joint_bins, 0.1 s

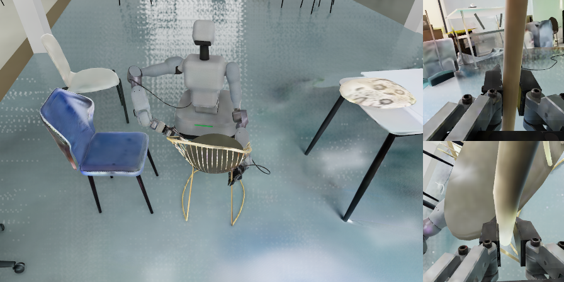R joints 32 44 -88 77 111 -31 -44, 548 -49 462, 6 89 -46, 59 -40 -70, 14. L joints 25 -75 -28 -28 -10 -36 27, 799 277 353, 94 -29 15, -27 -95 -15, 11. Camera 2007 307 1707, -76 -9 -64, -13 99 2

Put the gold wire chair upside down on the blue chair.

127 126 129 130 131 130 128 0 129 131 129 121 129 134 131 0
